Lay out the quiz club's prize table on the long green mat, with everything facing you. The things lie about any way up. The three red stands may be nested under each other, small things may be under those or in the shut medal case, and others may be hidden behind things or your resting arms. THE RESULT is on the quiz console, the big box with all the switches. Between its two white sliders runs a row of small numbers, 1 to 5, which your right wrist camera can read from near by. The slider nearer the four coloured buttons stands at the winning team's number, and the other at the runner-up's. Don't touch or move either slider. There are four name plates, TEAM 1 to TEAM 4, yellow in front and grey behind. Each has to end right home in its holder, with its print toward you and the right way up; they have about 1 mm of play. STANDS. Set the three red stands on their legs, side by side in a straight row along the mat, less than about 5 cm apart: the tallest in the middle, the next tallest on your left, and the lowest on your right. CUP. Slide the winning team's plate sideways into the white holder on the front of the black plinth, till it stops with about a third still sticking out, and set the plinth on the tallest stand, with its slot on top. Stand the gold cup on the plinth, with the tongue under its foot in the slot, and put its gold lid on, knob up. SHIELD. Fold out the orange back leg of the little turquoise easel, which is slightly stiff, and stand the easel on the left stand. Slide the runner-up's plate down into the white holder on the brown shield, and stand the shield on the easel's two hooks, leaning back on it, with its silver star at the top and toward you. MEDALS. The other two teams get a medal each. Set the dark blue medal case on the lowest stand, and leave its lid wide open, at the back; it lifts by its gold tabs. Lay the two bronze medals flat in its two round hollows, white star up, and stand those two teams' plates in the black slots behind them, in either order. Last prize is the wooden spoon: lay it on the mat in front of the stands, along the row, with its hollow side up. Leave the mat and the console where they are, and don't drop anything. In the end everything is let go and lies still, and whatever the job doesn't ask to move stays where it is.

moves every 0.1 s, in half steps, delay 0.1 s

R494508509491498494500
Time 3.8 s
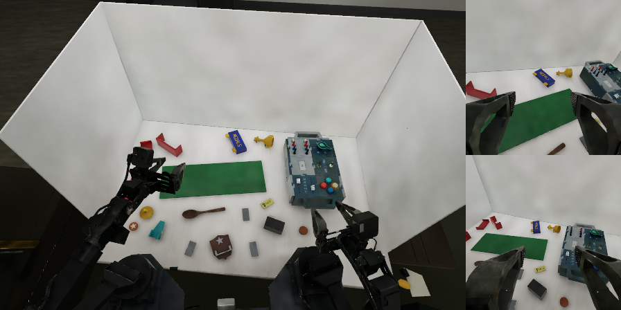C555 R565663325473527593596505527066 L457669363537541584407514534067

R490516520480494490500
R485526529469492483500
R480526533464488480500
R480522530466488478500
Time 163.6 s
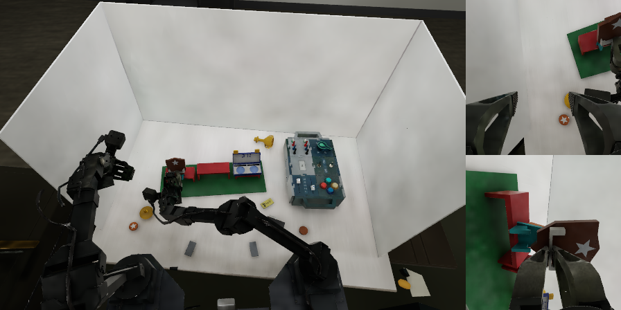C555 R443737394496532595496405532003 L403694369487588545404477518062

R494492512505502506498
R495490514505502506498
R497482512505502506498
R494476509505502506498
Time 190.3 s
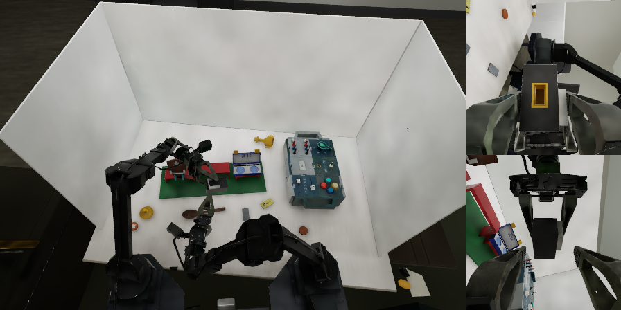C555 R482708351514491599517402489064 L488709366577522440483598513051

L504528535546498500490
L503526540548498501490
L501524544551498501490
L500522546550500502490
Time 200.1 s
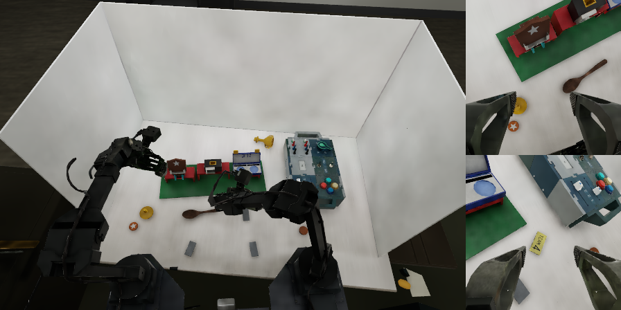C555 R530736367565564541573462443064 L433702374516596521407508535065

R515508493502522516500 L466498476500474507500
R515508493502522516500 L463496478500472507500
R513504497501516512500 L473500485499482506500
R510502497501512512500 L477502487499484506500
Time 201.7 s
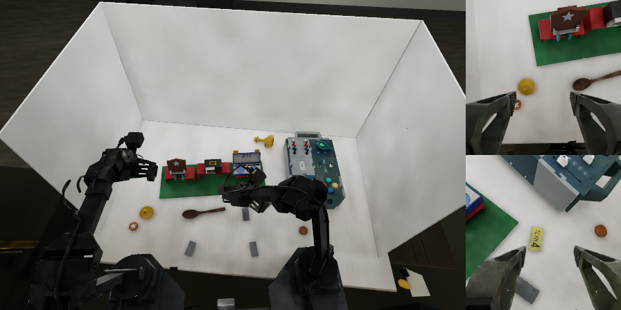C555 R534739366561574528562477425064 L425698365503596526400501507065

L493510500
L496506501
L498506501
hold
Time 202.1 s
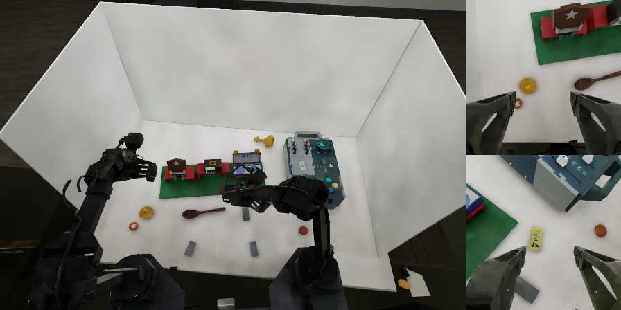C555 R534738365561574528562477425064 L424699365502597525400501506065

hold
hold
R506506498502514509500 L486494485504484502500
R511510494503528518500 L470488470506470505500
R515512493504536522500 L476488475506478505500
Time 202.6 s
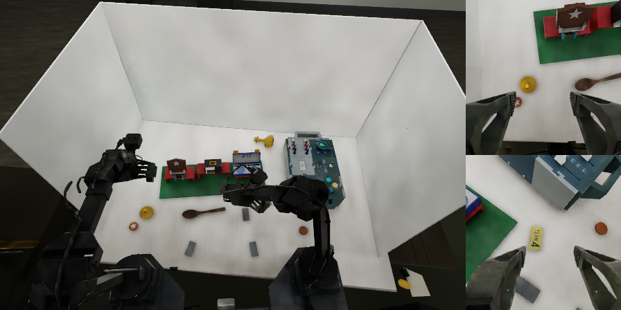C555 R535739365560576525559480422064 L422699364500597526400500500065

R514512495505538524500 L489492489502490503500
R512514493506536521500 L498498497
R510512493506536521500
R507510492506538521500
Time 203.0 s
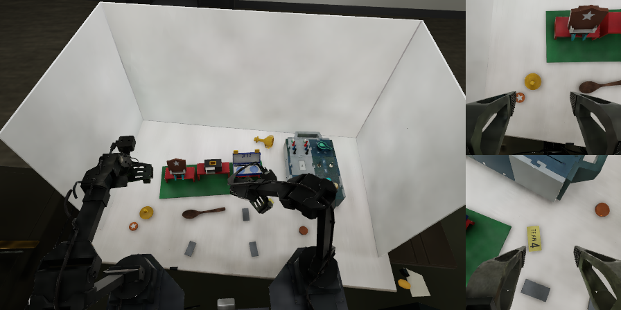C555 R537741364554583515541490409064 L420698362497596527400499492065

R506510495506538521500
R506510495506538521500
R506510495507538520500
R505508496506538518500
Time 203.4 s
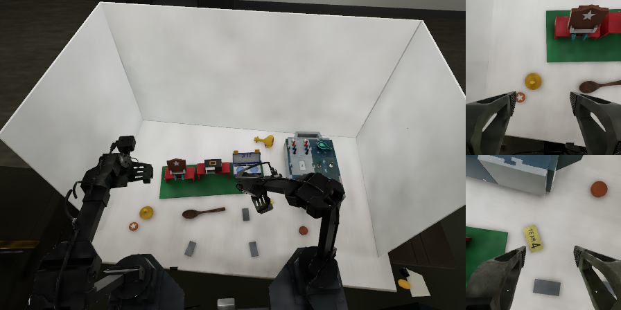C555 R539742364545589507518498402064 L420698362497596527400499492065

R505510496506538518500
R502508499506540518500
R502508499506540518500
R503506500506538518500
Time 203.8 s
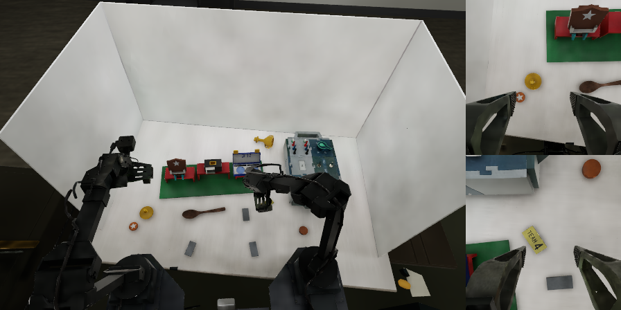C555 R540743364536593502494504400064 L420698362497596527400499492065

R501506502506538518500
R500506503505538516500
R500506503505540516500
R499506506506540518500
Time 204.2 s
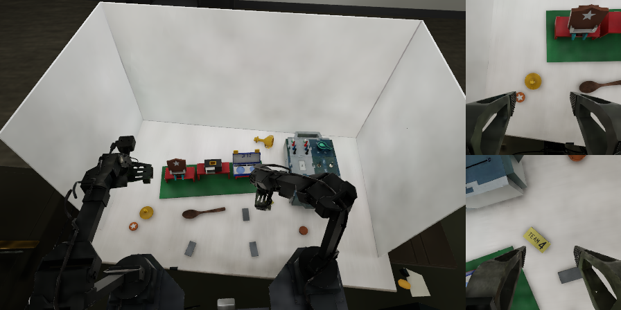C555 R540744365526597498469507405064 L420698361497596527400499492065

R502504506506540518500
R502506506505540516500
R500506507505540516500
R500506510505540516500
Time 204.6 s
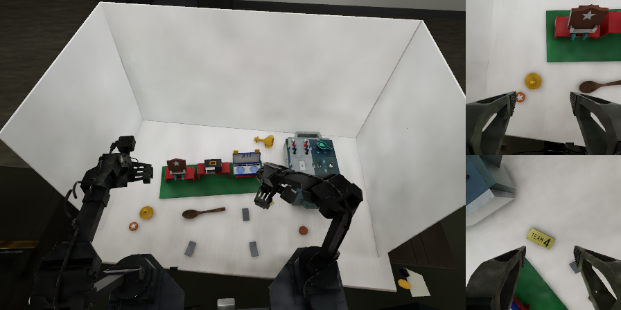C555 R541744366515599497445506417064 L420698361497596527400499492065

R502506509504540515500
R503508513504540515500
R501510512505540516500
R502520509504530512500
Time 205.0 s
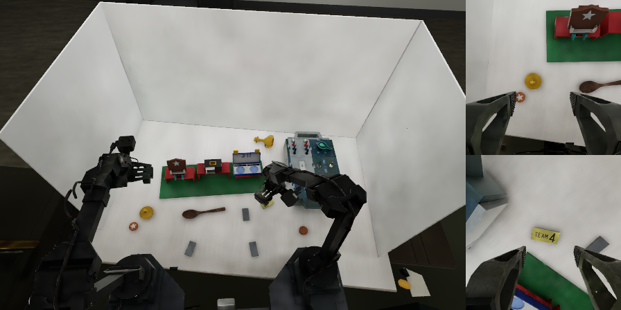C555 R541745369505600499426503433064 L420698361497596527400499492065

R501524504502518506500
R499528498500510503500
R499530496497506502500
R500530497497506502500
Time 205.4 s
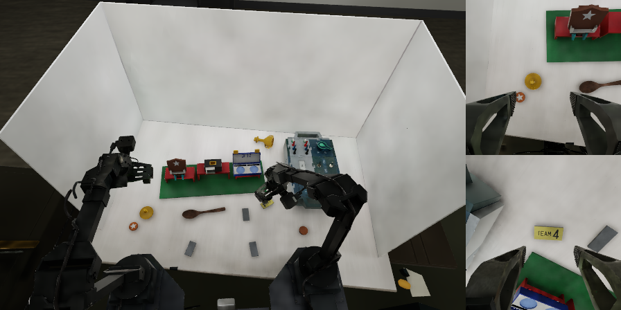C555 R541747370501600502418501442064 L420698361497596527400499492065

R500530497497506502500
R501530494496506501500
R501526494497506500500
R500520493
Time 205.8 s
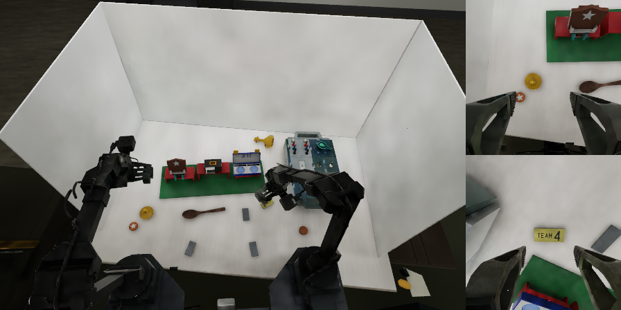C555 R542750371499600502416500445064 L420698361497596527400499492065

R501516492
R500512493
R500512493
R500512493
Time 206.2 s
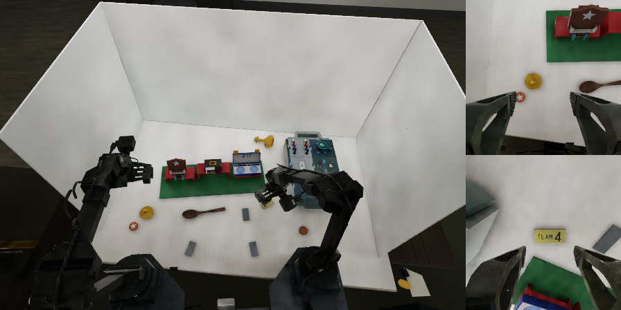C555 R542751371499600502415501447064 L420698361497596527400499492065

R500512493
R501508494
R499504498
hold
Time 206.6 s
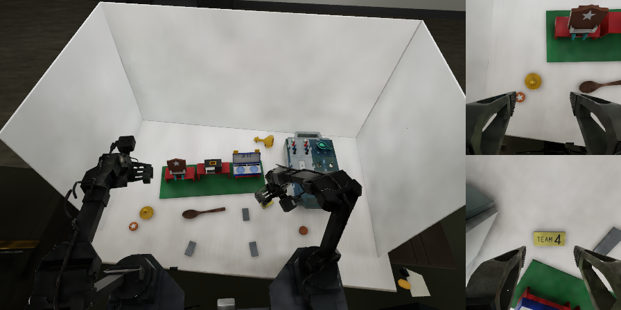C555 R542752370500600501415500447064 L420698361497596527400499492065

hold
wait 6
R500518500
R499532498500498500500
R500532500
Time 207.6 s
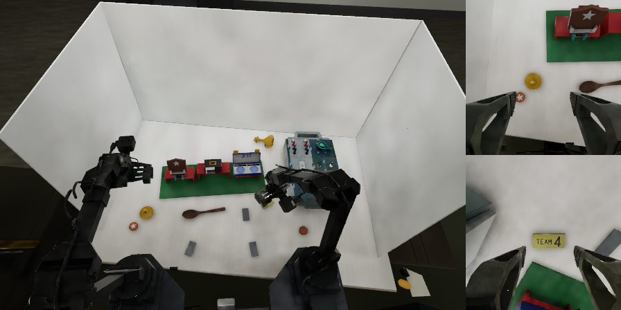C555 R542754370500600500415500447064 L420698361497596527400499492065

R500528500
R502524499
R502522499
R502520499
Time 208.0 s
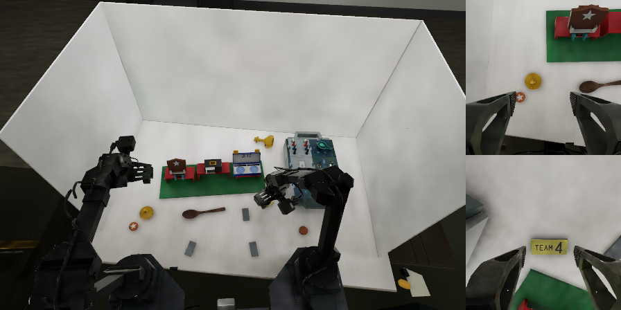C555 R542759370500600501416500447064 L420698361497596527400499492065

R502512499
R502512499
R502514499
R502516499
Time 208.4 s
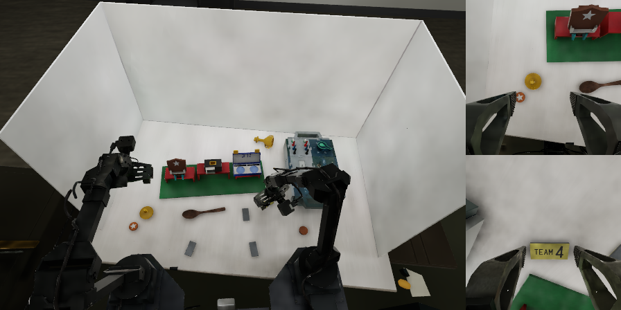C555 R542762370500600501416500446064 L420698361497596527400499492065

R502510499
R502504499
hold
hold
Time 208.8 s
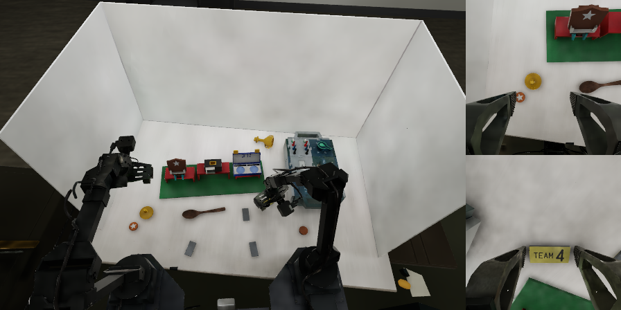C555 R542764370500600500416500446064 L420698361497596527400499492065

hold
R503500500500498500460
R502500499500498500460
R500500497500500500460
R500500497500500500460
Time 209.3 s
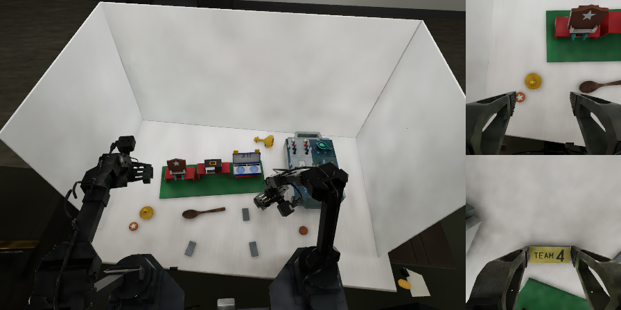C555 R542764370500600501416500446055 L420698361497596527400499492065

R502500499500500500460
R500482503 L476486495506490501500
R498466501 L451474492511482501500
R498440504 L431464485514472502500
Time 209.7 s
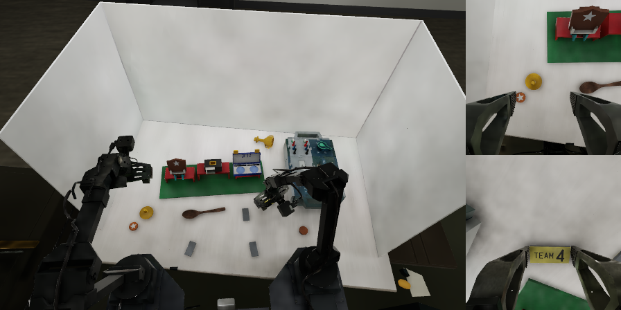C555 R542763370500600500416500446055 L418697361496596529400499490065

R495422506 L424462480515470503500
R496426508 L438468482512476503500
R486428521506484498490 L466482488507486502500
R478426534508470494490 L486496495
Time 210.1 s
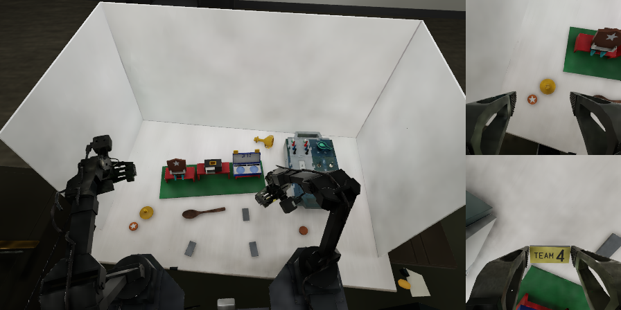C555 R543753369501600499416500445055 L407691358489593535403498474065

R473438541510460490490
R469452542510458490490
R467466543510458487490
R467470546510458487490 L498502497
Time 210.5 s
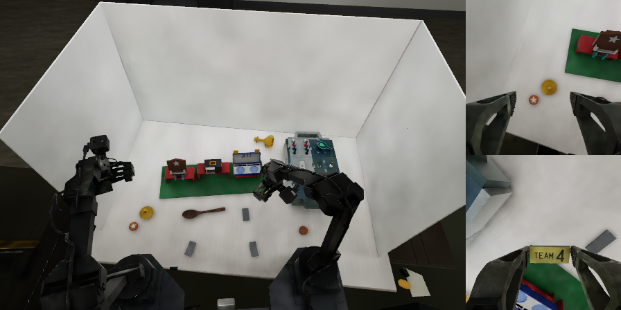C555 R539744373507600502431507428055 L406690358489593536404498473065

R466476544510458487490
R463478544509458486490
R460480543511458484490
R460480543511458484490
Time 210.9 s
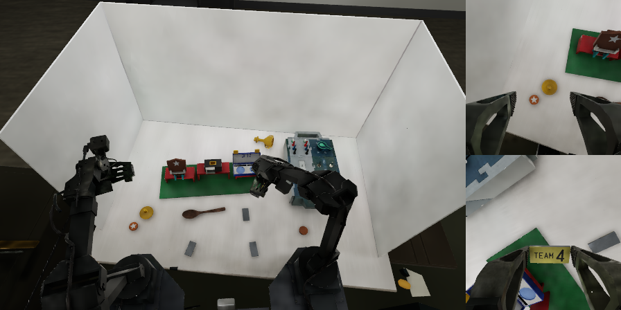C555 R535742379515598509452515414055 L406690358488593536404498473065

R457480543511458484490
R456480544511458484490
R451478545512458486490
R452476542512458483490
